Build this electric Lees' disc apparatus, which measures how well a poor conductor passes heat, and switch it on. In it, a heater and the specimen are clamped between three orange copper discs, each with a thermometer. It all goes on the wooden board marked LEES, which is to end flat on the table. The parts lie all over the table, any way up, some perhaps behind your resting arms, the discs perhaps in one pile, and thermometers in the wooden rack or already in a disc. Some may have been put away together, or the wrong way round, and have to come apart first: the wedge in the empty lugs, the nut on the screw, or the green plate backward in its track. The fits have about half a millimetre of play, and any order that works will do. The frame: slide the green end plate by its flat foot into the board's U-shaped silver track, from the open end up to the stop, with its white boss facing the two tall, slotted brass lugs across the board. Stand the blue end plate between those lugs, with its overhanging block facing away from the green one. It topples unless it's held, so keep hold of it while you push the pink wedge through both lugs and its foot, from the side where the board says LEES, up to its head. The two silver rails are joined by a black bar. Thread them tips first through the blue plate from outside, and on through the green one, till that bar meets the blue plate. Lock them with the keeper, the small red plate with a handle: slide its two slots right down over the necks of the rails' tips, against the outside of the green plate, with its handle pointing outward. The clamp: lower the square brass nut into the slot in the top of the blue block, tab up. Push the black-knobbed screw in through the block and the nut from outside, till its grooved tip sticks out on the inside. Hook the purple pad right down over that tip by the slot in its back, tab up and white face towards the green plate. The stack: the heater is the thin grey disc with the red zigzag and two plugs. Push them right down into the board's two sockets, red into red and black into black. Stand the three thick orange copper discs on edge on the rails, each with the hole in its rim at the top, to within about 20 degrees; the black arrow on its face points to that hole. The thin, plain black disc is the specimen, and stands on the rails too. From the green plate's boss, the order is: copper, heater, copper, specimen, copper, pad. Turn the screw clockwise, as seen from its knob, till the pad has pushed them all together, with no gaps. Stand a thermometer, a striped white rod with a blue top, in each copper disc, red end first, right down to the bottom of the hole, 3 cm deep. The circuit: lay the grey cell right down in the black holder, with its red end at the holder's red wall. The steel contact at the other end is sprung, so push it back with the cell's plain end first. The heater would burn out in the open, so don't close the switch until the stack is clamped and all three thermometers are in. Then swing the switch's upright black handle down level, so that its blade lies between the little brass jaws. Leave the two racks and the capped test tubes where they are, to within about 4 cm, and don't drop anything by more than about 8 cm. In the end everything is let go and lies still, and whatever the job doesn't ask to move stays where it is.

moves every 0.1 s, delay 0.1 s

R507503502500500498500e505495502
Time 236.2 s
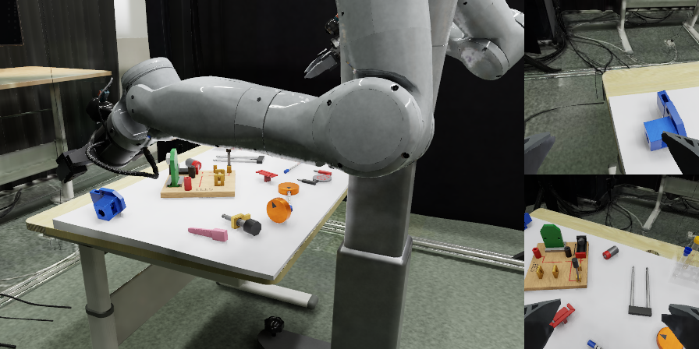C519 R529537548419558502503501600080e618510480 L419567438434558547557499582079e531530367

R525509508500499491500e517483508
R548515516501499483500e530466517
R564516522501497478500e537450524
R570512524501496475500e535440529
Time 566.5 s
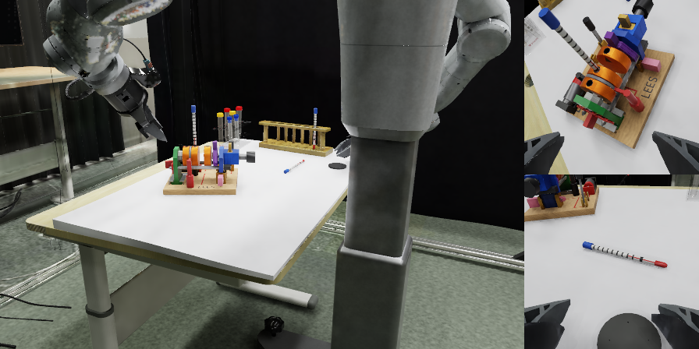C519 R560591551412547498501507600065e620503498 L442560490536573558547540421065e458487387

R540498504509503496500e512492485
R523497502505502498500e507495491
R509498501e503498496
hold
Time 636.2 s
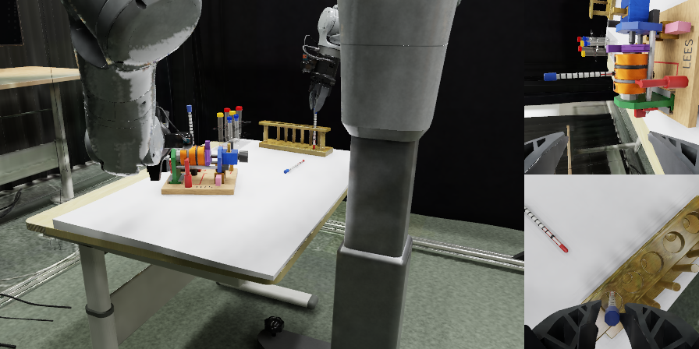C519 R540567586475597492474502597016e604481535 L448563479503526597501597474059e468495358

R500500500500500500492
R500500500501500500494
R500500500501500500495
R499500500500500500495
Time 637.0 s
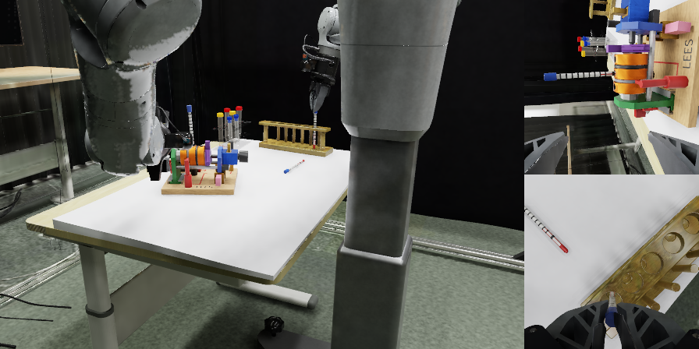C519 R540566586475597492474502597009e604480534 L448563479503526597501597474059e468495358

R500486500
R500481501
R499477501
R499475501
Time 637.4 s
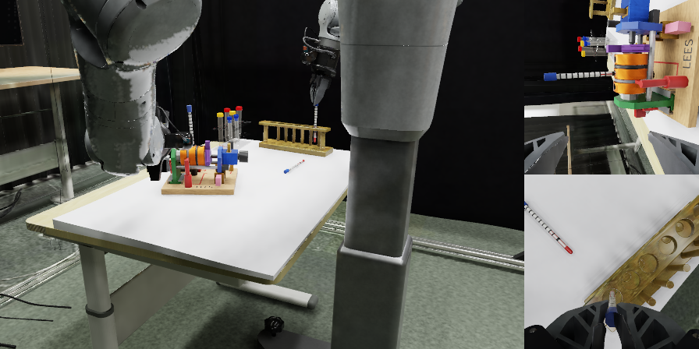C519 R540559586475597492474502597009e605479534 L448563479503526597501597474059e468495358

R499475501
R499475501
R499475500
R499475500e504489501
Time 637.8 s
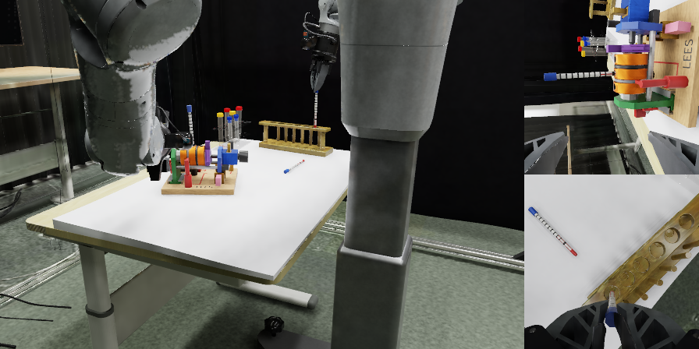C519 R539547586475597492474502597009e607477534 L448563479503526597501597474059e468495358

R499475500e503487501
R501475501
R501475501
R499485501
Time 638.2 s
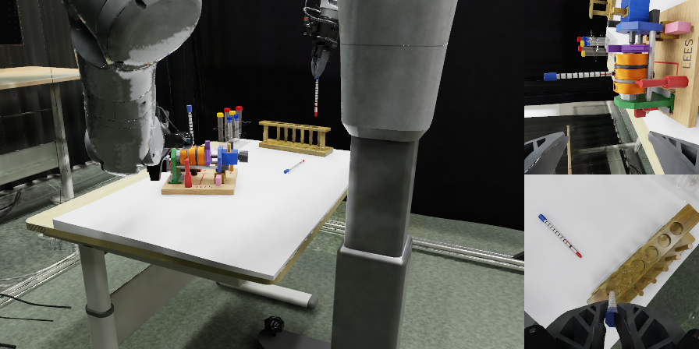C519 R540539586476597492474502597009e608474534 L448563479503526597501597474059e468495358

R498495501
hold
hold
R494499497
R489499494
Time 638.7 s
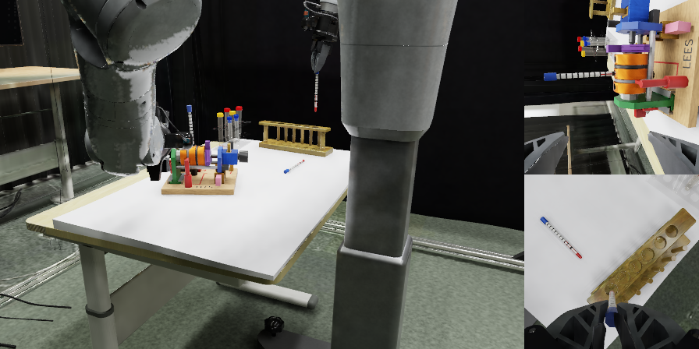C519 R539537586475597492475502597010e607474534 L448563479503526597501597474059e468495358

R486498493500500500500
R486498494
R487498495501501500500e498490504
R487498494e498489504
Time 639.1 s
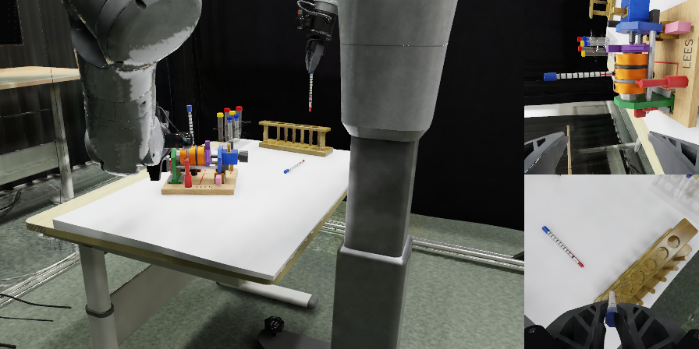C519 R533537584474596492476501597010e606472535 L448563479503526597501597474059e468495358

R489499493
R488499493500500499500
R486499493500501500500
R486499493
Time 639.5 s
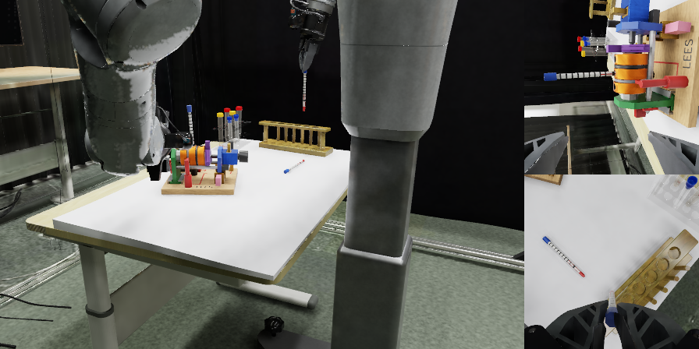C519 R528536581475597493477501597010e605469537 L448563479503526597501597474059e468495358

R486499493
R486499493500501500500
R489499494
R489499495
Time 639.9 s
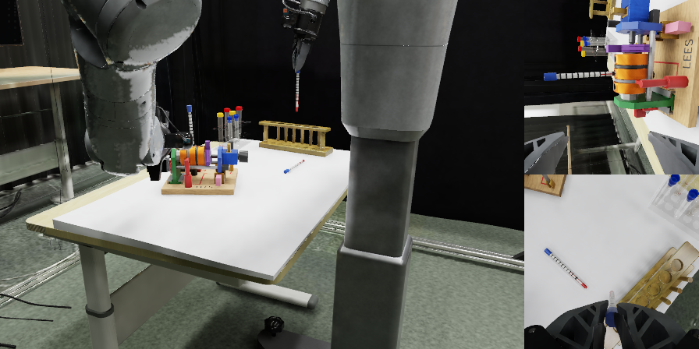C519 R524536578475597493479502598010e603468538 L448563479503526597501597474059e468495358

R487499494
R486499493
R486499493500501500500
R486499493
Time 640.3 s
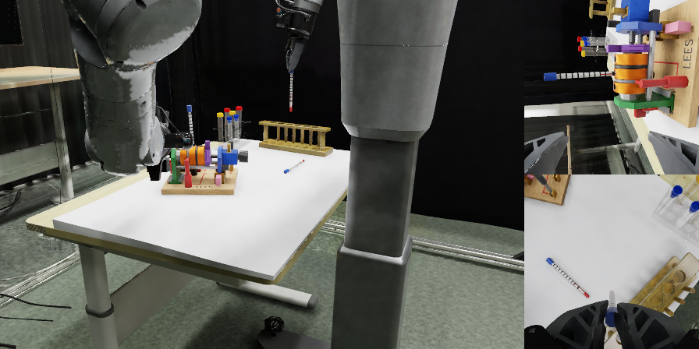C519 R518536576475597493480502598010e600466540 L448563479503526597501597474059e468495358

R486499493
R486500493
R488500494501500499500
R489500494
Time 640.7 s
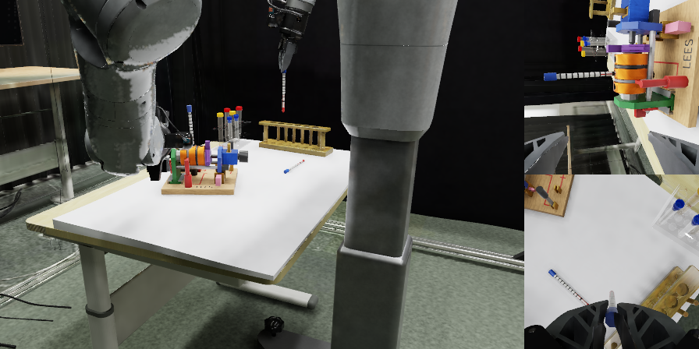C519 R513535574475597494481501598010e597463541 L448563479503526597501597474059e468495358

R487499493
R487500492500501500500
R487500492
R487500493
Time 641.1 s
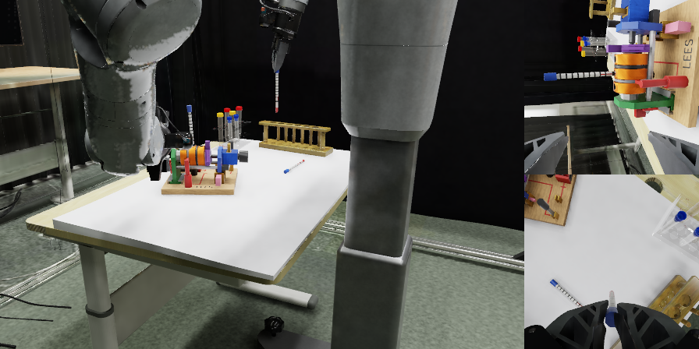C519 R508535571475597494482501598010e594461543 L448563479503526597501597474059e468495358

R487500493
R488501493500501499500
R490501493
R489501493
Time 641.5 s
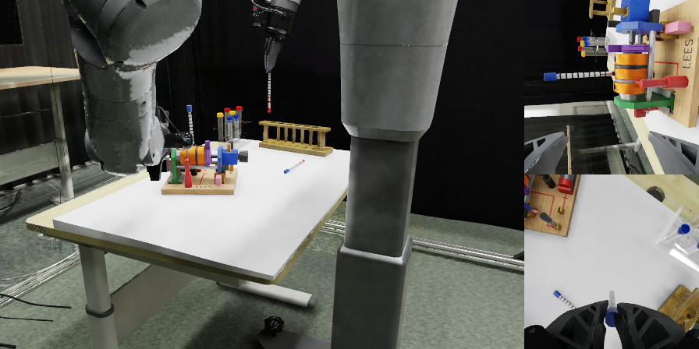C519 R502535568475597494483502599010e589457545 L448563479503526597501597474059e468495358

R488501493
R488501493501500500500
R488501493
R487500492500501500500
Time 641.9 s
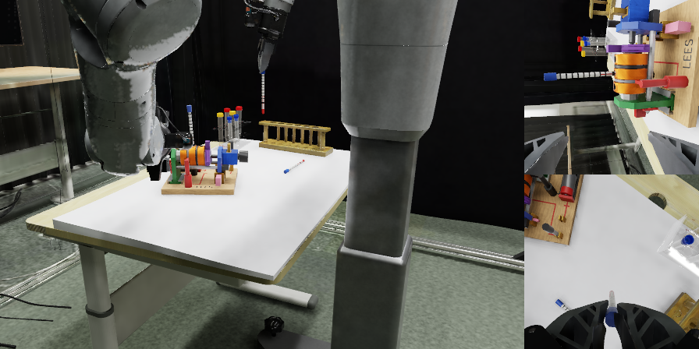C519 R497535565475597495484501599010e585455546 L448563479503526597501597474059e468495358

R487500492
R487500492
R489501493
R489501494501501499500
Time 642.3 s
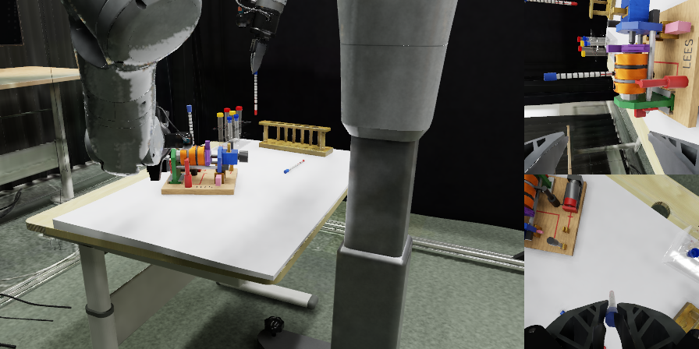C519 R493535562475597495484502599010e581453546 L448563479503526597501597474059e468495358

R488501493
R487500492
R487500493
R487500493
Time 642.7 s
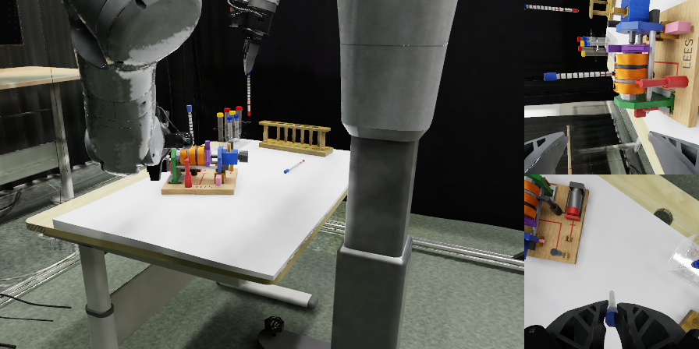C519 R487535559475597495486501599010e576450547 L448563479503526597501597474059e468495358

R488501493500501500500e485488500
R488501493e485487499
R490499496
R488499494
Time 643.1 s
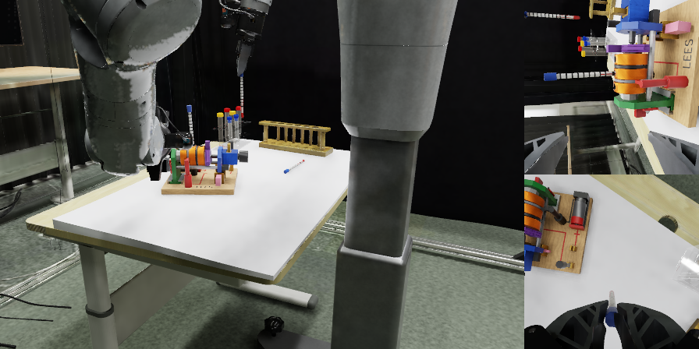C519 R483536556475597495486501599010e571448547 L448563479503526597501597474059e468495358

R488501493500501500500
R487501492
R488501492e483486497
R488501492501501500500e482484496
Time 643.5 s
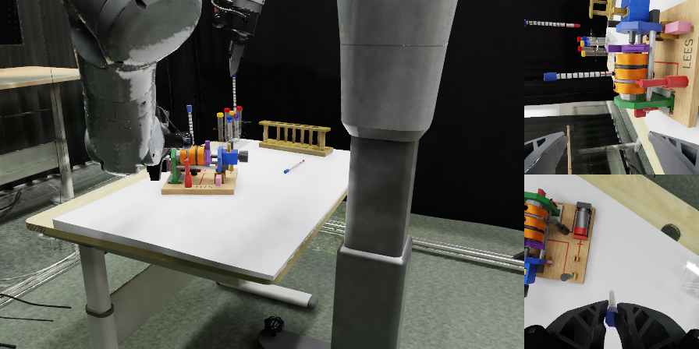C519 R478536552475597494488503599010e566446547 L448563479503526597501597474059e468495358

R489499496
R487499493
R488501493
R489501492500501500500e483488495
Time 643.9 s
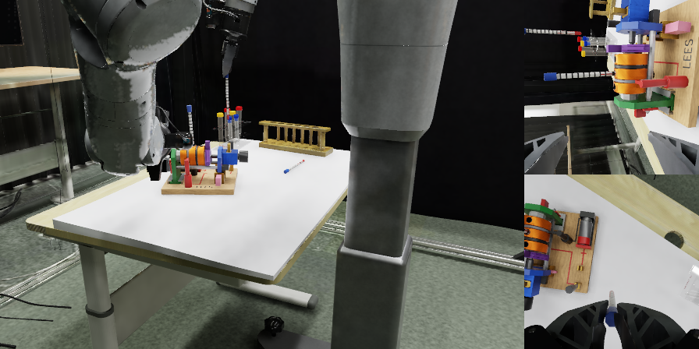C519 R473536549475597496488501599010e560442545 L448563479503526597501597474059e468495358

R489501492e482486494
R489500494
R488500493501501500500
R488501492
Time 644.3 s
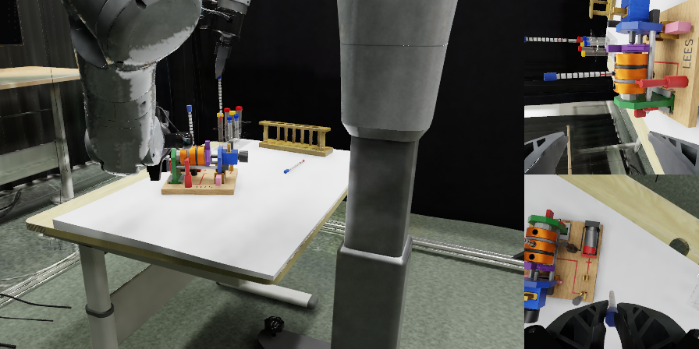C519 R469537546475597496490501600010e554438543 L448563479503526597501597474059e468495358

R488501491e482490492
R488501491e481488491
R490500494501501499500
R490500494
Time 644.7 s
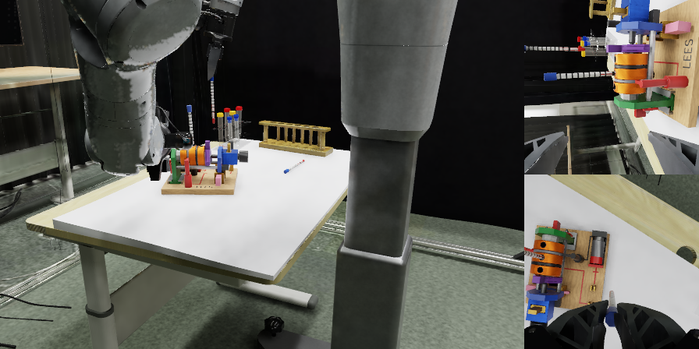C519 R464537542475597496491502600010e548436541 L448563479503526597501597474059e468495358

R490501491
R489501489501501500500e485493492
R489501489e484491491
R490501491
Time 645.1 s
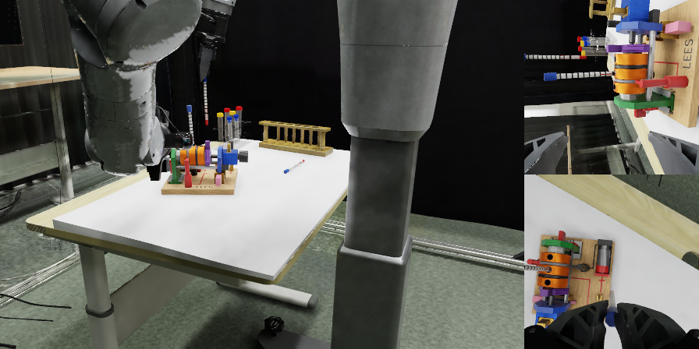C519 R460537537476597497493502600010e543435539 L448563479503526597501597474059e468495358

R490501492500501500500
R490502490
R490501491
R491501489501501500500e487494490
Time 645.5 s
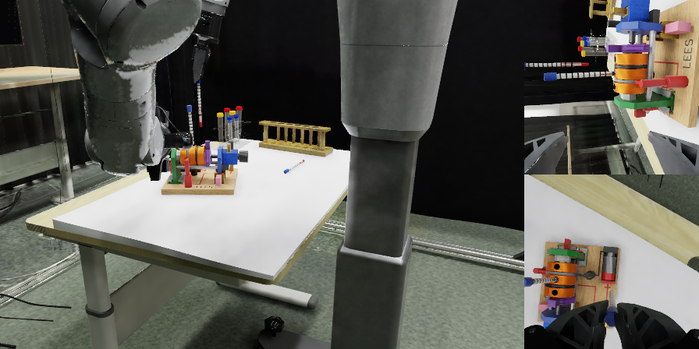C519 R456538533476597497494502600010e538433536 L448563479503526597501597474059e468495358

R491501489e486492489
R492501489
R493502488500501500500
R492502488
